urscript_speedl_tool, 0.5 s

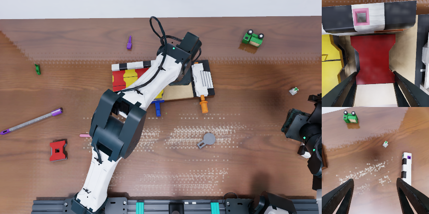R 368 590 191, 24 70 67, 94 0 -34, 62. L 29 741 388, -2 96 28, 100 0 4, 52. Camera 794, -2 93 35, 100 2 0

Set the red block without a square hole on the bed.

speedl(in_tool([0.000, 0.000, 0.000, 0.00, 0.00, 0.00]), a=5) # right
rq_move(81) # right
speedl(in_tool([0.000, 0.000, 0.002, 0.01, 0.00, 0.00]), a=5) # left
rq_move(223) # left
